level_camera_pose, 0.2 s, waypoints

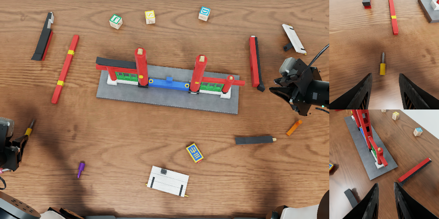R 294 712 317, -63 64 44, 53 -7 85, 25. L -387 819 209, 18 67 72, 97 1 -26, 44. Camera 885, 1 94 33, 100 -1 0
R574678329437564544553493585025 L403705302518567572597501474044

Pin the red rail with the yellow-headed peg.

R574673324437557553563497578026 L402710300516571569597500477044
